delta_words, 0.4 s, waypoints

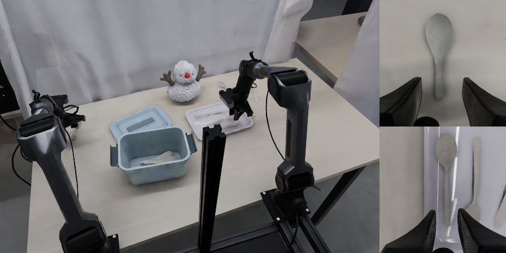R 181 765 795, -14 99 -6, -43 -1 90, 25. L -488 774 742, -4 90 44, 99 -2 15, 47. Camera 838, 0 72 69, 100 0 0

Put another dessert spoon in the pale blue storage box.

R right 1 down 59 away 2 ccw 1 close 1 L left 6 down 54 away 13 ccw 2 open 1
